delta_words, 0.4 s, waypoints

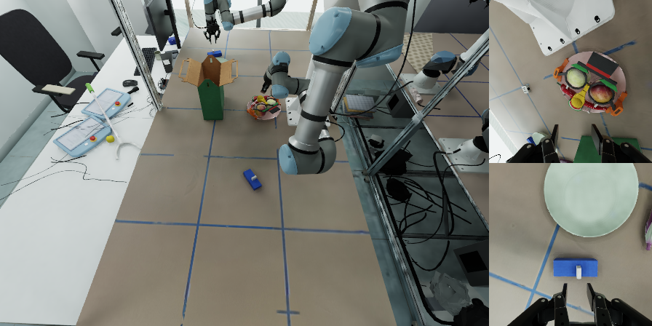R -251 884 1809, -1 100 5, -94 0 -34, 37. L 129 789 1090, -14 84 52, -43 42 -80, 59. Camera 996, 1 83 57, 100 -1 0

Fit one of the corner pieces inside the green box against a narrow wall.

R left 1 down 1 away 1 tipaway 0 close 1 L right 16 up 10 near 31 tipaway 9 ccw 8 tipright 7 close 2
